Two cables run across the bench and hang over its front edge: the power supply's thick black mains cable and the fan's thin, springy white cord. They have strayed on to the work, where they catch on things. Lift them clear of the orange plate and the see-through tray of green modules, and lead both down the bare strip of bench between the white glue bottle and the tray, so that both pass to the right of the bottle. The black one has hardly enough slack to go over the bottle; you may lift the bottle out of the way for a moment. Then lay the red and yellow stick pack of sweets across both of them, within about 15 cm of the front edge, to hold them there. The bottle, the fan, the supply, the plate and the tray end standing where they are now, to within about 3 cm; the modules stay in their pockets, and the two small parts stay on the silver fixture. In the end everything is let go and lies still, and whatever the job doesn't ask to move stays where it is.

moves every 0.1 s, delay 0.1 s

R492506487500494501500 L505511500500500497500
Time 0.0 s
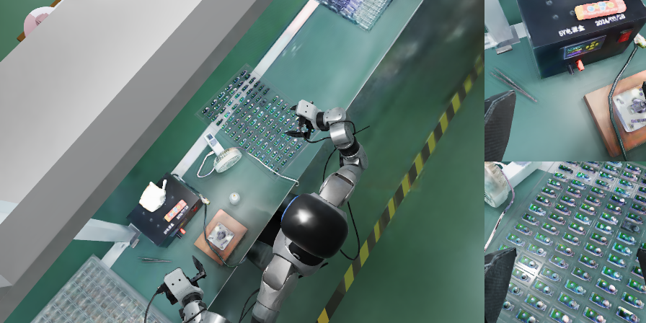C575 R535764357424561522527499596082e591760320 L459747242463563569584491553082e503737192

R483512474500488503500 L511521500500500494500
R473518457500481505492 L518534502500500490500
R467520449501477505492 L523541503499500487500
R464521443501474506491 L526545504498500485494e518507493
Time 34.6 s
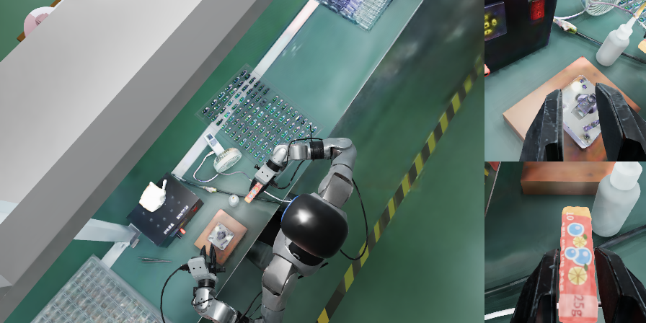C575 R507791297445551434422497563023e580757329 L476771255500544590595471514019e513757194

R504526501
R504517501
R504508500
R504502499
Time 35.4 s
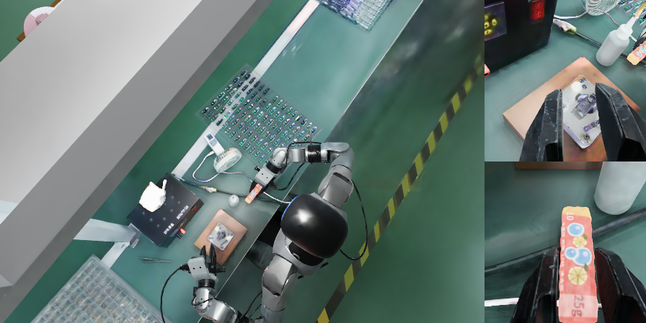C575 R508799298445551434422497563023e579760327 L476771255500544590595471514019e513757194

hold
hold
hold
R501500500500500499518
R501500500500500499518
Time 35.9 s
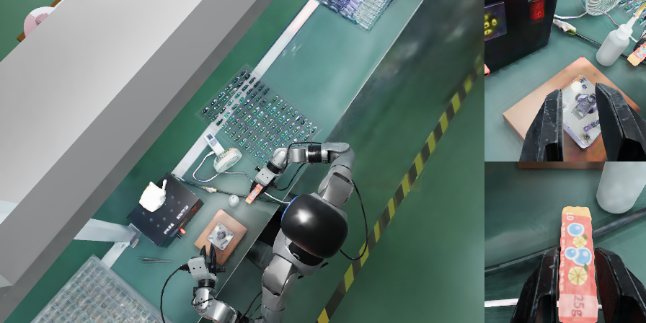C575 R508799297445551434422497563025e579760327 L476771255500544590595471514019e513757194

R500500500500500500512
hold
hold
hold
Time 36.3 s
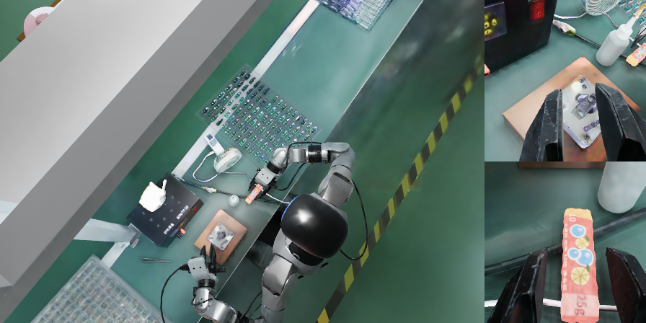C575 R508799297445552434422497563039e579760327 L476771255500544590595471514019e513757194

hold
R503489504
R506479508
R509469514
R509466518499502501500
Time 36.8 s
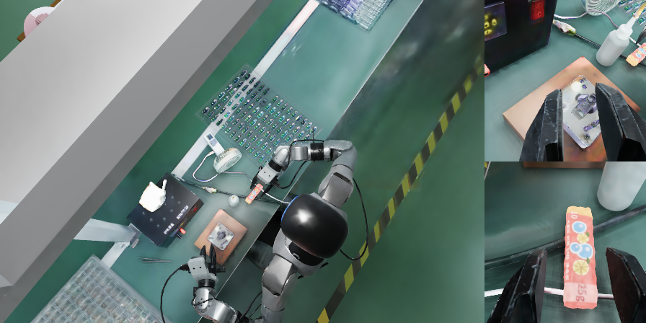C575 R511796300446553435422497562039e582757328 L476771255500544590595471514019e513757194

R513467532499505501500
R516469543499508501500
R514473545499509503500
R511476542499508504500
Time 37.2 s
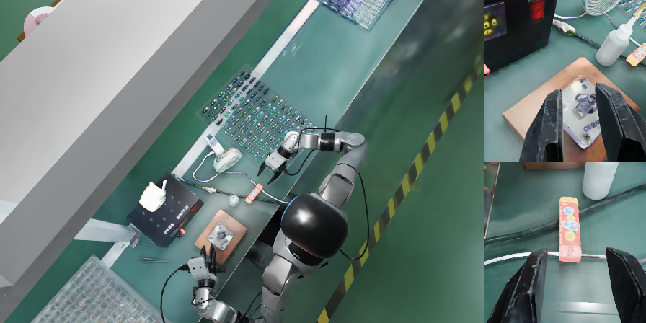C575 R517787311443554437425499567039e587748330 L476771255500544590595471514019e513757194

R505483527499505503500
R500490514500503502500
R498494506
R498496504
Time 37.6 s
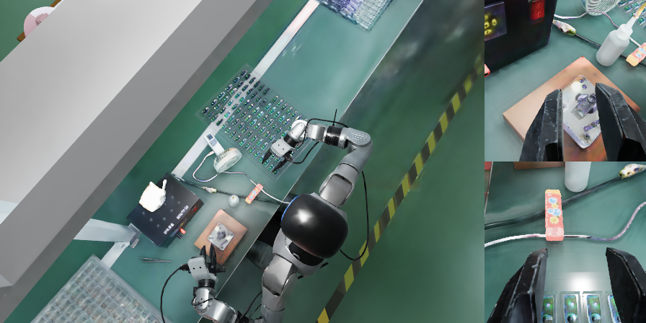C575 R519783318440552440429499570039e589745330 L476771255500544590595471514019e513757194

R498496504
R498496504
R499497503
R499499503
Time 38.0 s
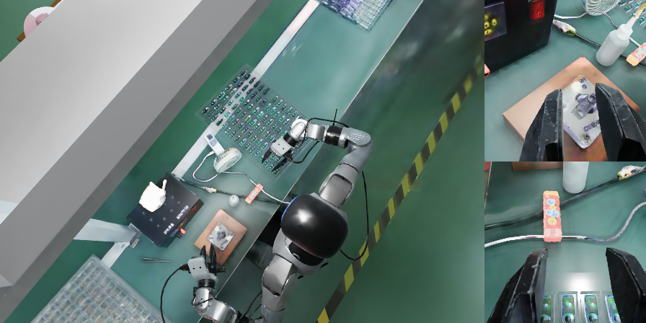C575 R519782319439552440429498570039e590745330 L476771255500544590595471514019e513757194

hold
hold
hold
hold
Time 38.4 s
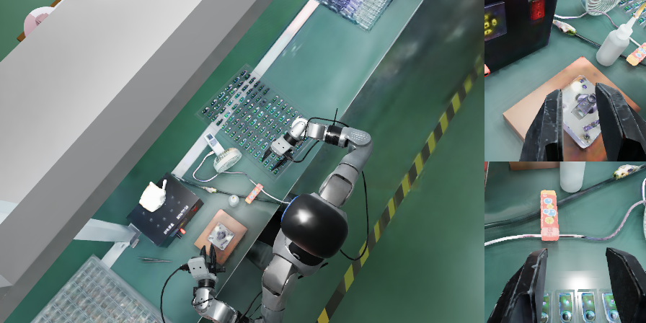C575 R519782320438552441430498571039e589744330 L476771255500544590595471514019e513757194

hold
hold
hold
hold
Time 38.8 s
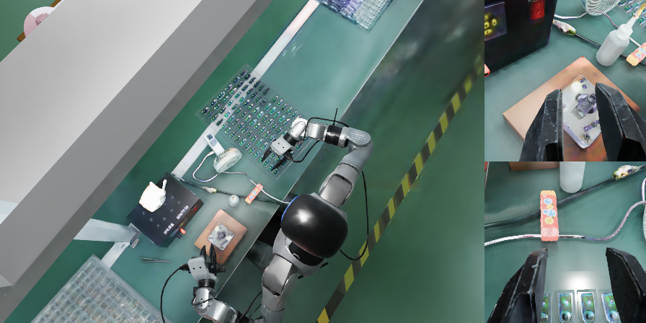C575 R519782320438552441430498571039e589744330 L476771255500544590595471514019e513757194

hold
hold
hold
hold
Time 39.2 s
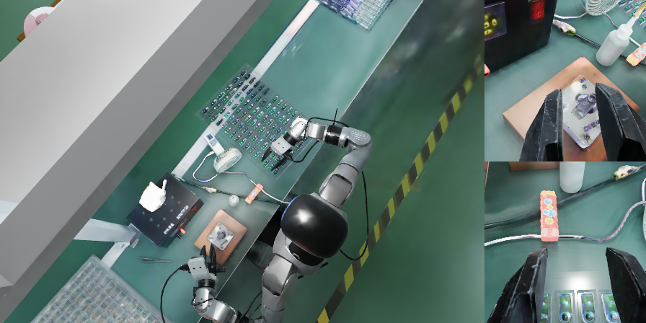C575 R519782320438552441430498571039e589744330 L476771255500544590595471514019e513757194

hold
hold
hold
hold
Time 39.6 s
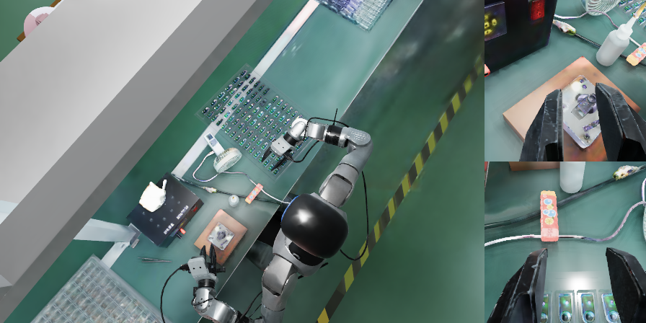C575 R519782320438552441430498571039e589745330 L476771255500544590595471514019e513757194

done
